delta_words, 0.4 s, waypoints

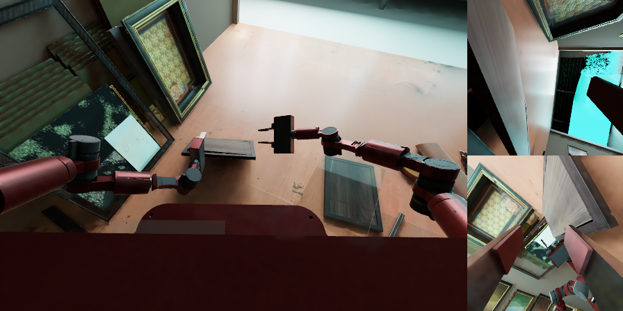R 140 684 573, -80 50 33, 0 56 -83, 50. L -135 742 580, 15 25 96, 3 -97 25, 92. Base. Camera 908, 1 83 56, 100 -1 0

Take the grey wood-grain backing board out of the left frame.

R right 0 tipaway 0 L left 4 up 18 away 13 tipaway 3 open 1 B500500500
